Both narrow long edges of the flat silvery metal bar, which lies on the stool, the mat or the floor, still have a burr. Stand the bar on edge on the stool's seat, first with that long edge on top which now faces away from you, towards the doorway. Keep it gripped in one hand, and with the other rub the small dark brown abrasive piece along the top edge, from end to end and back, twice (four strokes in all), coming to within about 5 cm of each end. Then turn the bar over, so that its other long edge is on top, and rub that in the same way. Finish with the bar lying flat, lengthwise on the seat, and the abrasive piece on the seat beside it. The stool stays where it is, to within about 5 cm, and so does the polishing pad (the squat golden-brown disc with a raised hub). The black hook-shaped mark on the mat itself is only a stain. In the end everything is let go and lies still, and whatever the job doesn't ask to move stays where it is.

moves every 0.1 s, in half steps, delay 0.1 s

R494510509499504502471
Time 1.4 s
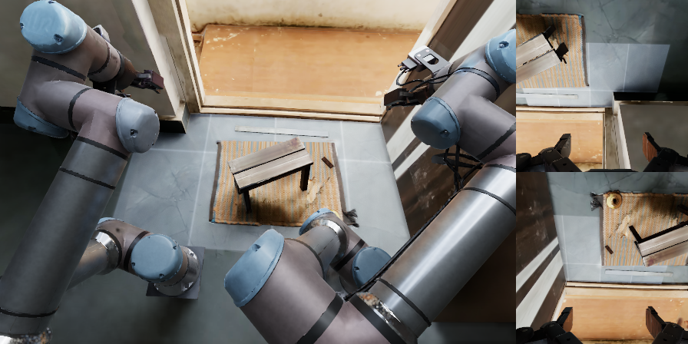C562 R598639374501588547400499503088 L429636384503588548400501505087

R490522515499508502471
R476552538496518505471
R462578556493528506490
R446610580490540509477
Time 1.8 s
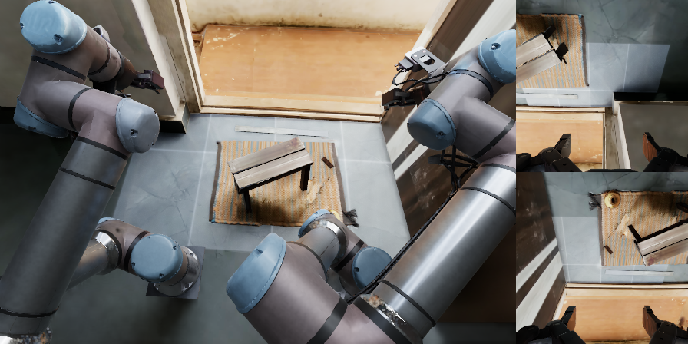C562 R596643377502589546400498507066 L429636384503588548400501505087

R435634597488550513493
R423652609488556514500
R419664616488560514500
R415670621486562514500
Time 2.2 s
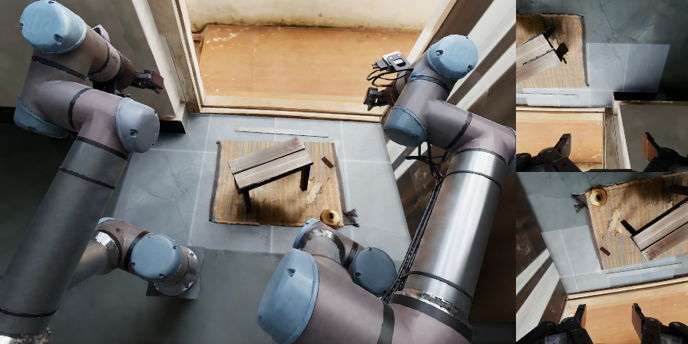C562 R589659389506591540404494528059 L429636384503588548400501505087

R413672620486562514500
R412674622486562514500
R412674622485562516500
R412674622485562516500
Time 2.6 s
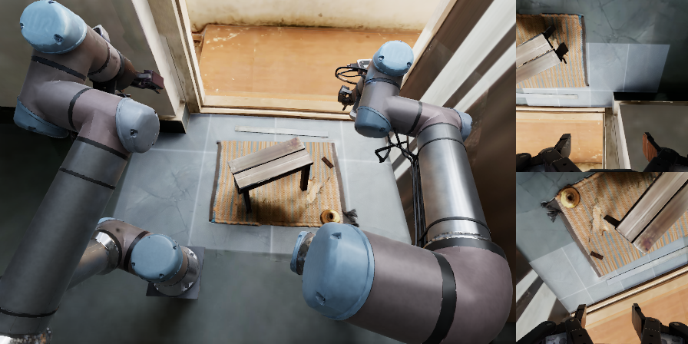C562 R579680404509594532415491552059 L429636384503588548400501505087

R412672622487562516500
R412674622486562514500
R412674622486562514500
R412674622486562514500
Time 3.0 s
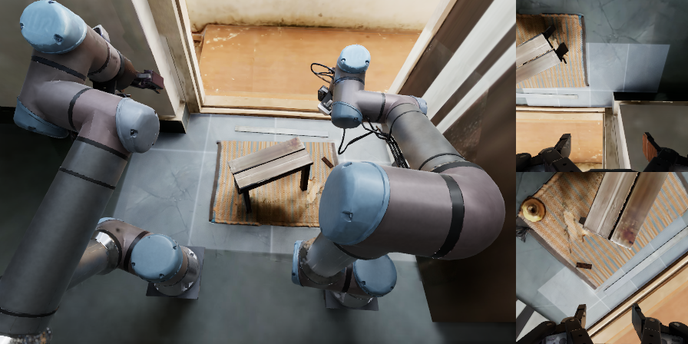C562 R568700418510597523433489573059 L429636384503588548400501505087

R414674623486562514500
R414674623485564516500
R414674623485564516500
R414674623485564516500
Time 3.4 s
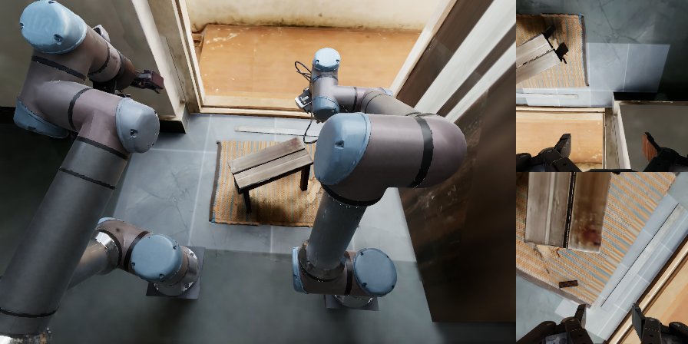C562 R558721433509598515455491589059 L429636384503588548400501505087

R412676622485562516500
R412676622485562516500
R412676622485562516500
R418664613486558514500
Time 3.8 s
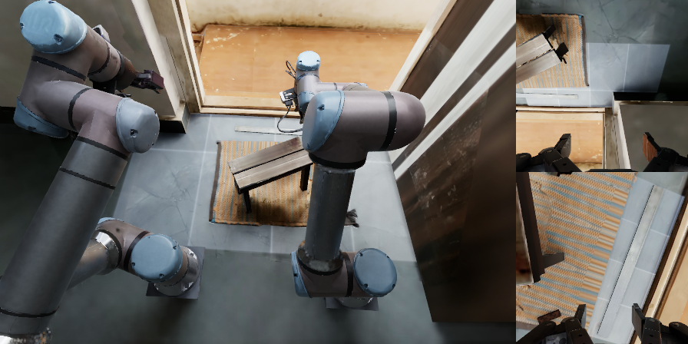C562 R548742448506600507480495598059 L429636384503588548400501505087

R423652605488554513500
R438624583489544511500
R450596564493534508500
R468564541495522507500
